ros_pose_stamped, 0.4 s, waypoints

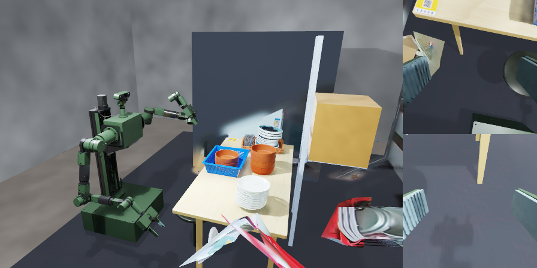R 555 -400 -327, 73 1 -68, -1 -100 -3, 86. L 557 354 212, 56 6 -83, 17 -98 5, 86. Base. Head 0 10. Camera 1277 -1678 888, -30 89 -34, 95 32 0
right_pose: {position: {x: 0.5551, y: -0.3999, z: -0.3274}, orientation: {x: -0.916, y: 0.012, z: -0.400, w: 0.010}}
right_gripper: {position: 0.0860}
left_pose: {position: {x: 0.5570, y: 0.3545, z: 0.2125}, orientation: {x: -0.952, y: -0.091, z: -0.293, w: 0.002}}
left_gripper: {position: 0.0860}
base: {forward: 0.0000, left: 0.0000, turn_left: 0.000}
head: {pan: 0.000, tilt: 0.170}

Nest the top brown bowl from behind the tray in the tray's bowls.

right_pose: {position: {x: 0.5112, y: -0.4010, z: -0.2719}, orientation: {x: -0.917, y: 0.016, z: -0.398, w: 0.011}}
left_pose: {position: {x: 0.5490, y: 0.3500, z: 0.2740}, orientation: {x: -0.961, y: -0.138, z: -0.239, w: 0.027}}
